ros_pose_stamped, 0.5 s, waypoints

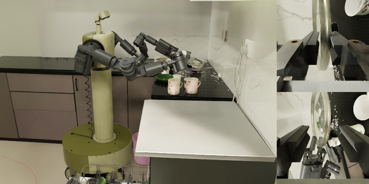R 633 -131 1061, 24 92 -32, -29 -24 -93, 46. L 599 32 1054, 85 -31 -42, -40 14 -91, 15. Camera 480 -1775 1431, -10 93 -34, 99 11 0
right_pose: {position: {x: 0.6334, y: -0.1311, z: 1.0611}, orientation: {x: -0.788, y: 0.191, z: -0.013, w: 0.585}}
right_gripper: {position: 0.0463}
left_pose: {position: {x: 0.5987, y: 0.0319, z: 1.0543}, orientation: {x: -0.486, y: 0.688, z: -0.441, w: 0.309}}
left_gripper: {position: 0.0154}

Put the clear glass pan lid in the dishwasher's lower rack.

right_pose: {position: {x: 0.6357, y: -0.1266, z: 1.0596}, orientation: {x: -0.784, y: 0.198, z: -0.014, w: 0.589}}
right_gripper: {position: 0.0460}
left_pose: {position: {x: 0.5989, y: 0.0320, z: 1.0549}, orientation: {x: -0.485, y: 0.688, z: -0.441, w: 0.310}}
left_gripper: {position: 0.0000}
